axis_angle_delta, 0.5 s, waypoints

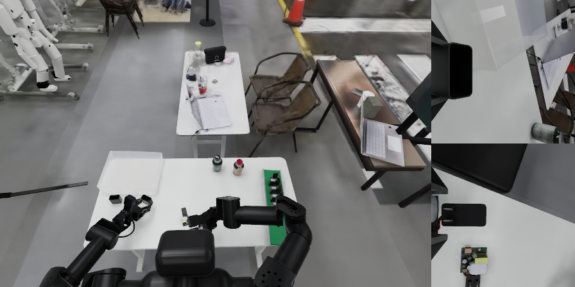R 334 -26 94, -6 41 -91, 95 30 8, 47. L 494 284 66, 75 -41 -52, -48 -88 0, 55. Camera -62 -56 1307, 62 -4 -78, -3 -100 3

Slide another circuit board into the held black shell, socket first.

right position: 1.5 -2.8 4.7; rotation: 0.96 0.15 -0.25 20.7; gripper: 0.2
left position: -2.9 -9.7 1.7; rotation: 0.00 -0.01 -1.00 19.9; gripper: 1.4
